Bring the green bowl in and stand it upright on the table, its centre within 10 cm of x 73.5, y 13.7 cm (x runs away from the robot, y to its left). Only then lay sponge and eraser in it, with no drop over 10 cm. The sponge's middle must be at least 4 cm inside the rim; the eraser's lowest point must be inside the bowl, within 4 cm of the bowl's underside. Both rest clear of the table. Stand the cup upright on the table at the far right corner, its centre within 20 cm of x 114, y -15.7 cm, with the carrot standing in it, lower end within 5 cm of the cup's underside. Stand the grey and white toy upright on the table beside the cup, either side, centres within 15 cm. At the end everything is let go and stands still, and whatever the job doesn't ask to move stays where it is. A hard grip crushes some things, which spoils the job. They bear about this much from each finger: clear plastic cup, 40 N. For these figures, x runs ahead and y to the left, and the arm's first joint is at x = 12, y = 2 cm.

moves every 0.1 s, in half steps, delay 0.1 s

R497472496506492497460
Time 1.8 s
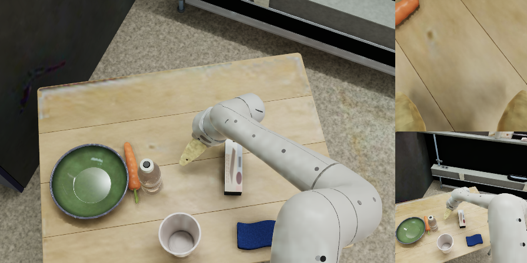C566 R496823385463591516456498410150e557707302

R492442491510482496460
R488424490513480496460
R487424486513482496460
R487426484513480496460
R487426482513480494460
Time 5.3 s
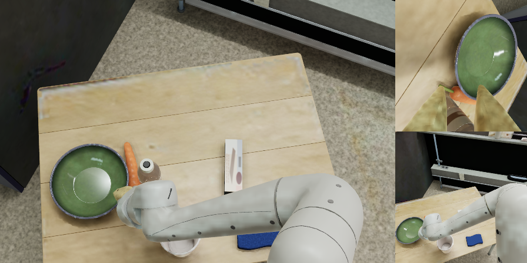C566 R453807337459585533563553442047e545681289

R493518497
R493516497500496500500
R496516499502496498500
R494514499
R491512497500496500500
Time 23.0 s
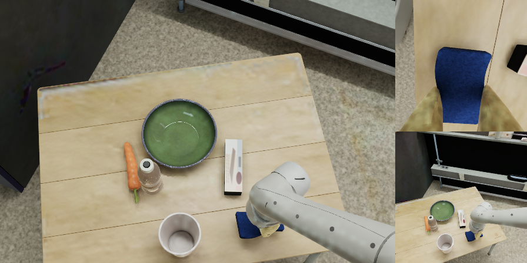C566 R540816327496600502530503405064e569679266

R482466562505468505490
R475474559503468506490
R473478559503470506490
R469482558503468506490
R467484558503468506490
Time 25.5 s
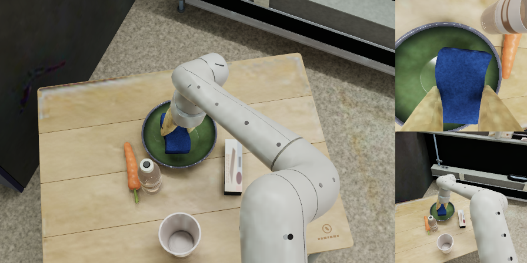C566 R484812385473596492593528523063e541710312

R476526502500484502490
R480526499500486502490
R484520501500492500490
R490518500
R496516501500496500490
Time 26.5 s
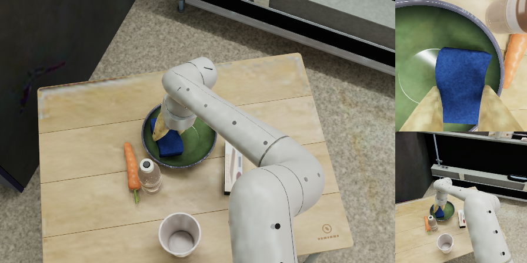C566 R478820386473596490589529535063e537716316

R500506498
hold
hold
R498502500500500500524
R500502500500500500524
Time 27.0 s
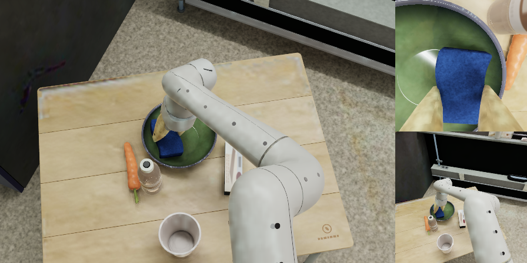C566 R478821385473596490589529535065e537717316

R500502500500500500519
hold
hold
hold
hold
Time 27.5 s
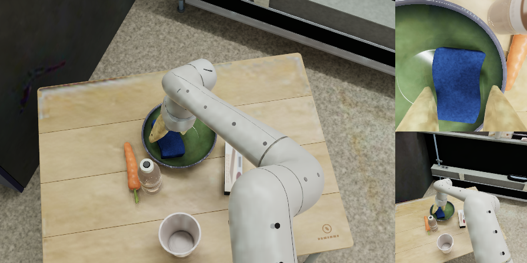C566 R478821385473596490589529535085e537716316

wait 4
R504474501
R507450503500502500500
R514444502504506497500
R522456498506508497500
R539462491509512494500
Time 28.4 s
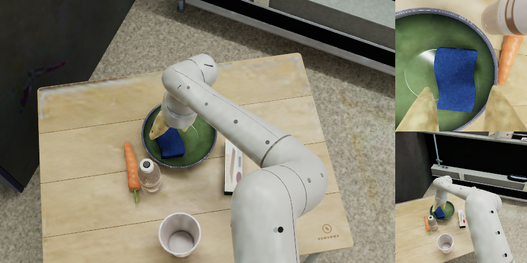C566 R480814385474596491590528533085e538712313

R555462487511516492500
R566462483511516492500
R568468480511516492500
R569474478511516492500
R571478478509516492500
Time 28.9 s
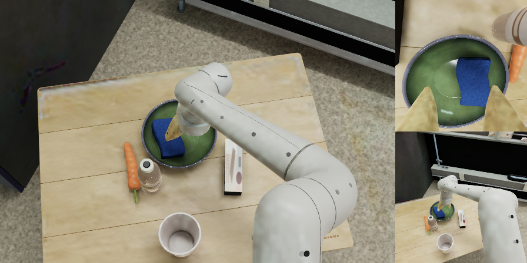C566 R492808381480598502595519523085e547701304

R573482476509516490500
R571486476510518490500
R569490476511516492500
R571496476511516492500
R571504474510518490500
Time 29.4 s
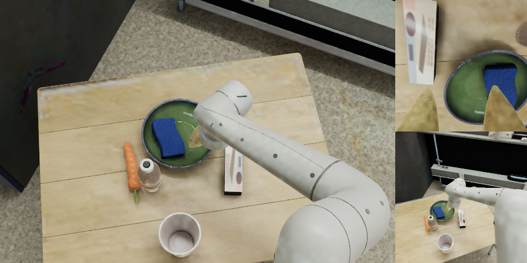C566 R508806374488598513599510511085e555692294

R565510475509516490500
R542506485505508495500
R533512490506508497500
R531518491505510495500
R531518489503508495500
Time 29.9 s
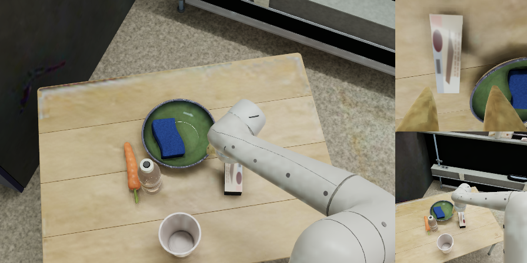C566 R520810370496598520600505500085e559689288

R523514492504506497500
R519514493504506497500
R513514496502506498500
R510514496502504498500
R508514497502504498500
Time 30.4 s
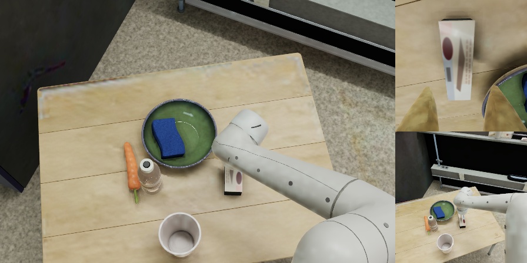C566 R524814369499597523600502495085e560689287

R506514497
R504514497502502498500
R504512497
R502506498
hold
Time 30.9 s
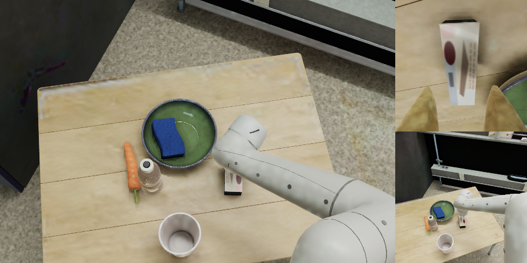C566 R525816368501597525600501493085e560690288

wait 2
R500516500
R500526500
R500528498
R500524498
R500520498
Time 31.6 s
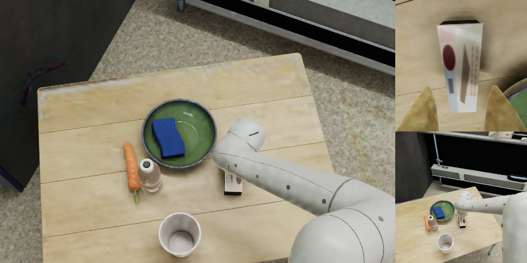C566 R525821369501597525600501493085e560692289

R500516498
R500514498
R500514500
R500514500
R500510500
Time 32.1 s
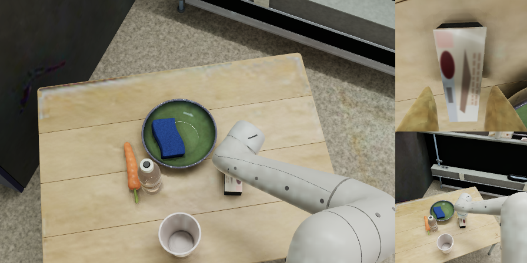C566 R525825368501597525600501493085e560694291

R500504500
hold
hold
hold
R500500500500502500460
R500500500500502500460
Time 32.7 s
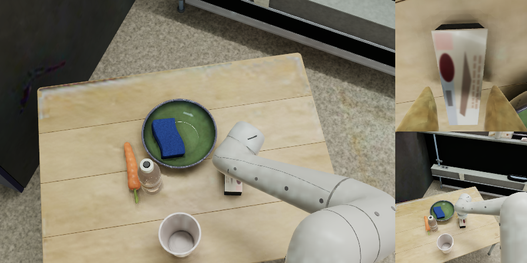C566 R525825368501597525600501493078e560694292

R500500500500500500460
R502500500500500500460
R502500500500500500460
R500500500500500500460
R500500500500500500460
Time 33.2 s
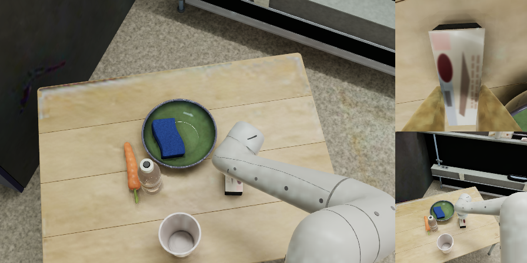C566 R525825368501597525600501493054e560694291

R500472500500498498490
R500442500501494496490
R495424507503490493490
R491422510503488491490
R491452508501492496490
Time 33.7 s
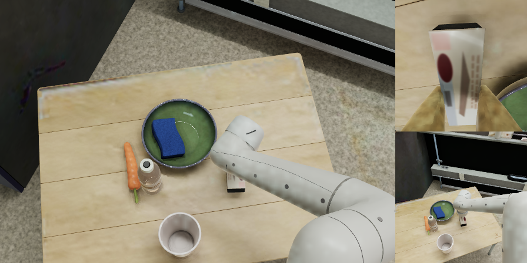C566 R525816368504597524600497498054e559689288

R491478506
R496496501
R498496500
R498496500
R498496500
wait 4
R489474508501494496490
R480448515503488491490
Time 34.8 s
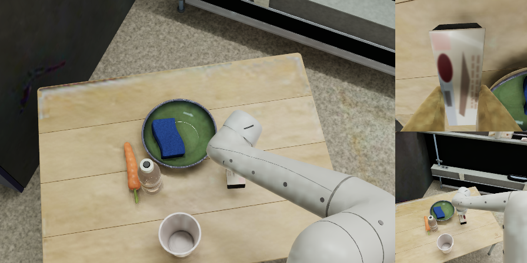C566 R524811369505597525600495501054e557686287

R466440526503486491490
R459446531503486493490
R449462537503486493490
R446476540503486491490
R440494543501486492490
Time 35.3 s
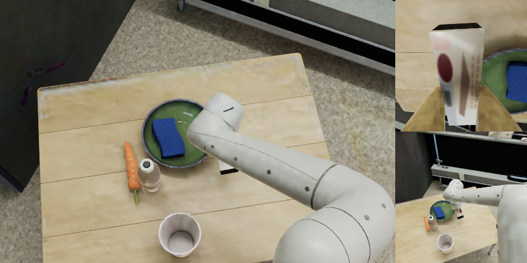C566 R515799376508596527598488513054e551683289

R440506543501486492490
R440522541500484490490
R442528538500484490490
R443538534501484492490
R451544533501486492490
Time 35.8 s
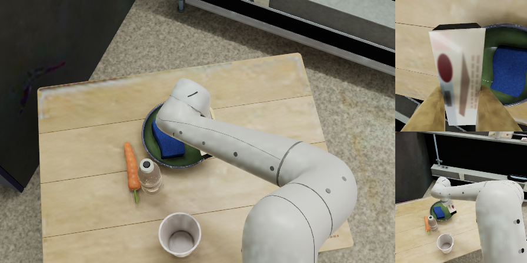C566 R502801387512595530595480525054e540687299

R469532519499492494490
R478534512499492496490
R484536513501492494490
R485538509501492494490
R489532504500494498490
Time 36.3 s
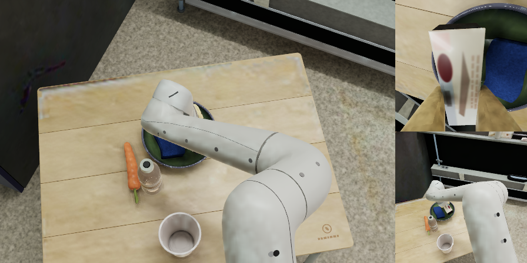C566 R495808392515594532591475532054e533692306

R498528500
R502526502500498498490
R502522502
R500520500
R502518500
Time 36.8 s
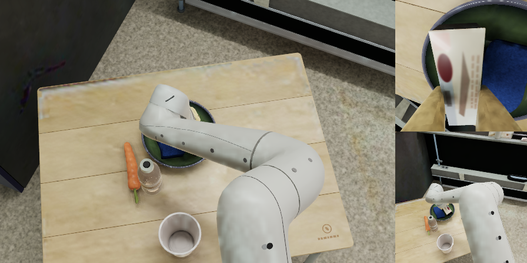C566 R494813392515594532590474535054e531695309

R502518500500498498490
R502518500
R500514500
R502508500
R502506500
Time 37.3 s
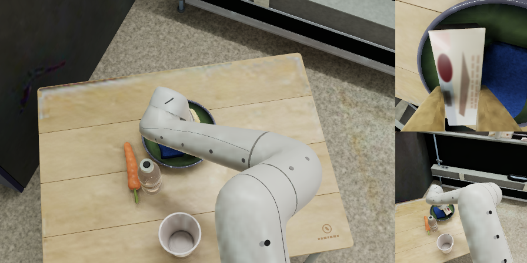C566 R493816392515593532590473535054e530696310

R502506500
R504504499
R502504500
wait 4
R502500500500500500515
R502500500500500500515
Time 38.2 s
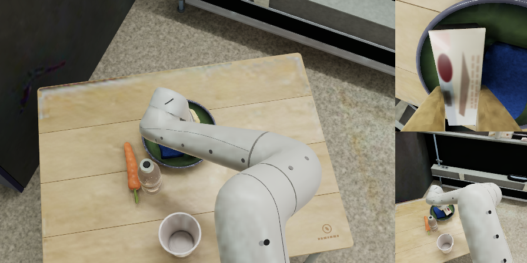C566 R493817392515593532590473536055e530696310

R502500500500500500512
hold
hold
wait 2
R494464499
R489430496
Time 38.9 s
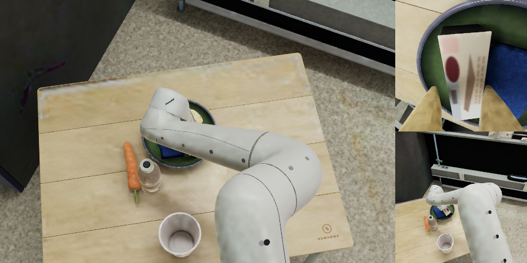C566 R494816392515593532589473536067e530696310

R492442499
R496476503
R500496500
hold
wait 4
R499482492500498502485
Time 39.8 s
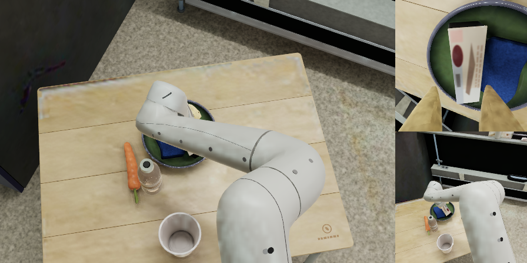C566 R493808392515593532589473536067e531691306

R498466486501496506485
R501454471501494508491
R505450459500492510500
R508452452500492510500
R514454449502494510500
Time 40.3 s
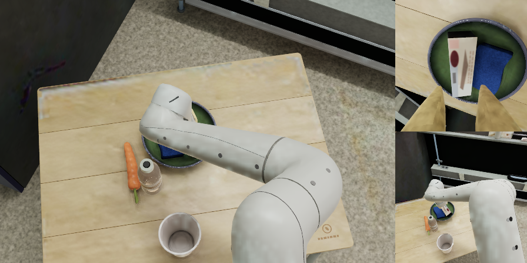C566 R491800384508594532589479541053e537685299

R515460447502494512500
R517462446502494512500
R519464442500494510500
R516466440500494510500
R517470442502494510500
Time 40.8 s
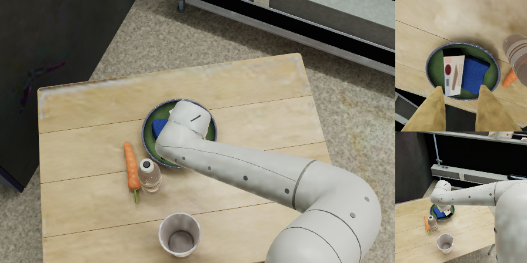C566 R493791369496595532587488547053e547676285

R519472442502494510500
R518474440500494510500
R520476438500496510500
R520480438502496510500
R520482438502494510500
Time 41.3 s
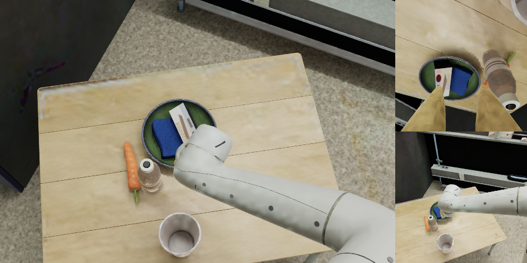C566 R495785353484594531585497553053e555670269

R520486436500494510500
R520490436500494510500
R520496436500496510500
R520502436500496510500
R516510440501496508500
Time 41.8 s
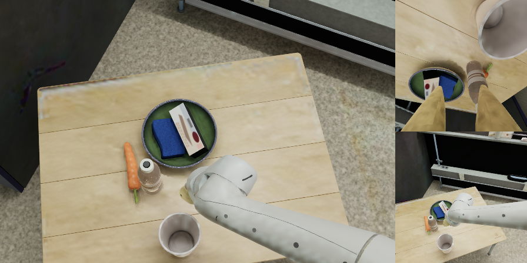C566 R497783336473592529580505559053e561666253

R514514451501496508500
R509514460499496506500
R509516470499498504500
R505518479499498504500
R501520484
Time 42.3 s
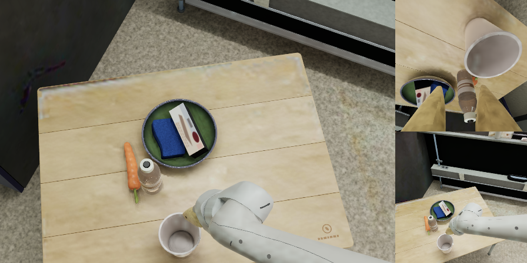C566 R499786326467590528577509563053e564665244

R500518488501498504500
R499512492
R501512494
R497512496498500502500
R497514496
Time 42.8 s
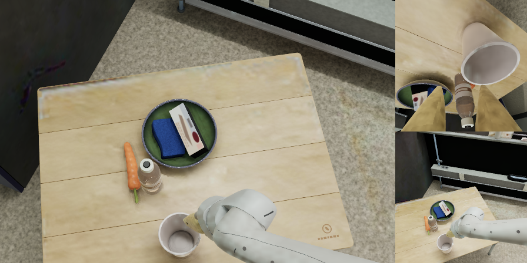C566 R499789324465589528577510563053e565666244

R498516498499498504500
R498512498
R500508498
hold
hold
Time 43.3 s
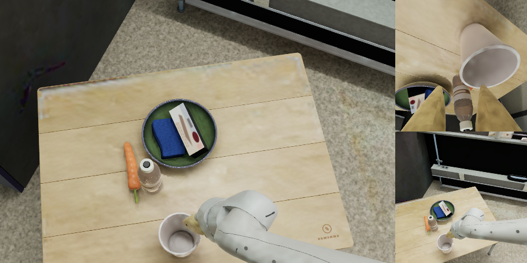C566 R499792323463589527576512564053e566667246

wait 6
R496518503
R495532505
R488534502
R488528502
R490522502
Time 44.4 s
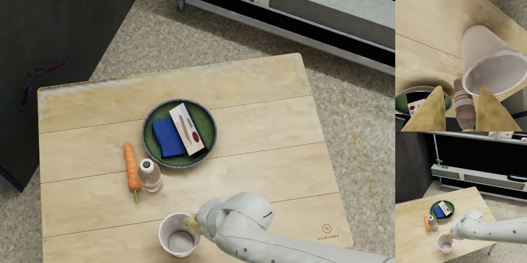C566 R498797324463589527576512563053e567669250

R492518501
R492514501
R494514501
R494514501
R494514501
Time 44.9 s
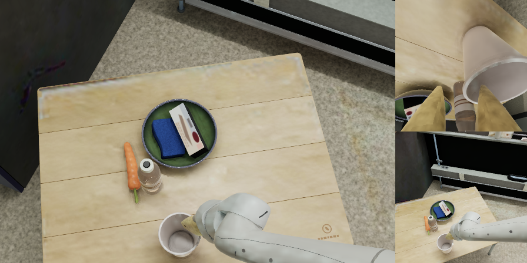C566 R498801325463589527576512564053e567671254

R494510499
R494506499
R496502501
hold
hold
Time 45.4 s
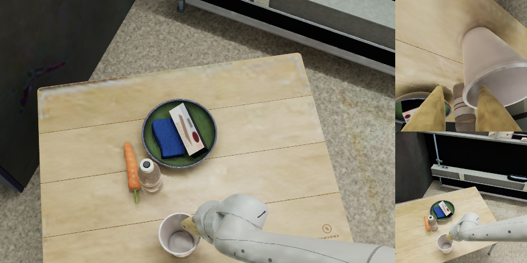C566 R497803325463589527576512564053e567673256

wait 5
R500500500500500500494
R500500500500500500494
R500500500500500500487
R500500500500500500487
R500500500500500500487
R500500500500500500487
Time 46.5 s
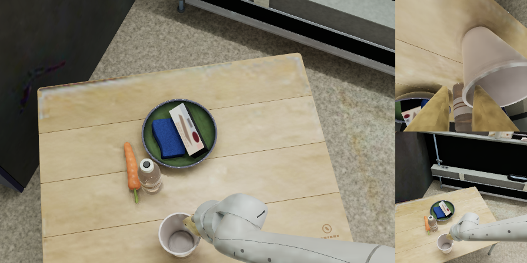C566 R497803325463589527576512564036e567673257

R500500500500500500487
R500500500500500500487
R500500500500500500487
R500500500500500500489
R500500500500500500492
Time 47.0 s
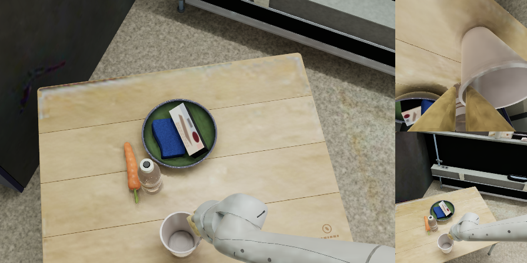C566 R497803325463589527576512564012e567673257

R500500500500500500494
R500500500500500500495
R500500500500500500495
R500482500500500500504
R502464502500502500500
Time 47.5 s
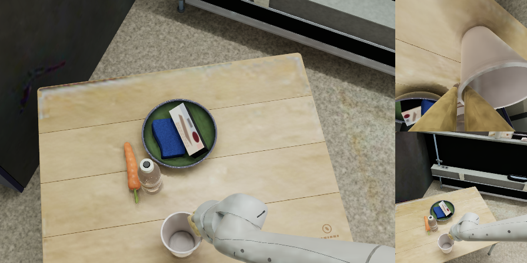C566 R497803325463589526576513564010e567672256

R511458514502506500500
R520462523502508500500
R515478516
R509492507
R504498501
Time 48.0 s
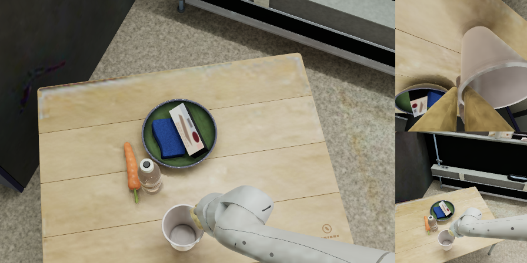C566 R498796327463589528578513562010e566670252

R504498501
R504498501
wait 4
R518488521500506498500
R534476545500510500500
R534474547502510500500
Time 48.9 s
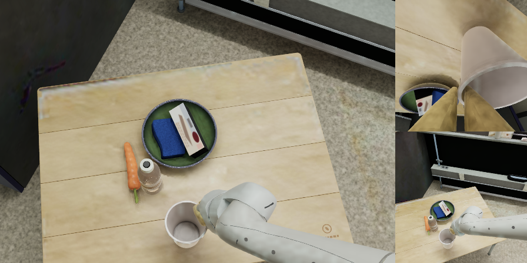C566 R501794330465589529580512559010e567669251

R536482547500512500500
R539484552498514500500
R535488549500512502500
R533490549500510502500
R537492553498510500500
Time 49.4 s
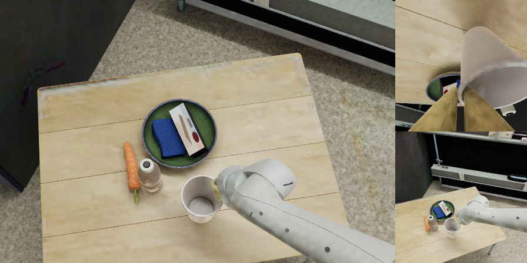C566 R512788344468589533586512550010e568671252

R533494549498510500500
R531496550500510502500
R533496553500512502500
R533500549498510500500
R531500550498510500500
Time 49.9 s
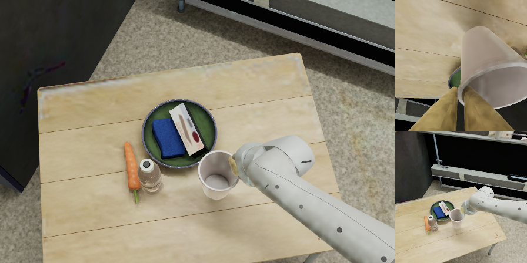C566 R523785357472589537591512541010e570674256

R533500553498512502500
R523502541498508502500
R523506541500508500500
R531504550500510500500
R536504555498510500500
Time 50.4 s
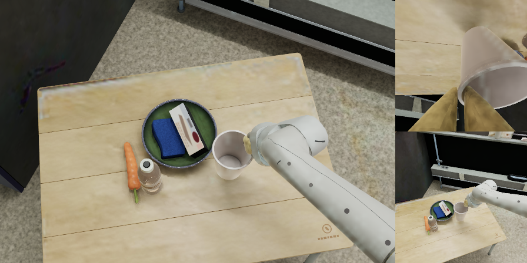C566 R532784369476589539594512532010e571677262

R534506557498510500500
R534508557500512502500
R534510557500512502500
R536512555498512500500
R532512555498510500500
